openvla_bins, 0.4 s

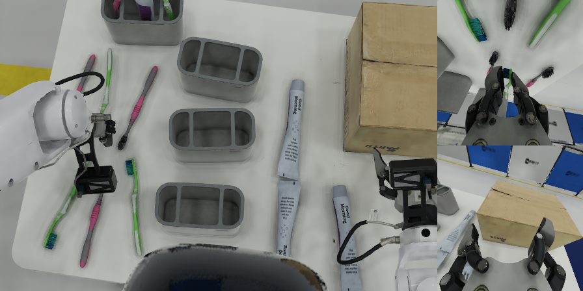R 312 -1 1129, 1 -92 39, 98 -7 -20, 108. L -219 -26 1294, 14 9 99, -99 9 13, 14. Camera 1283, 0 -27 -96

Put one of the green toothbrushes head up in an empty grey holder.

93 139 121 123 169 69 255 146 129 56 127 156 68 0
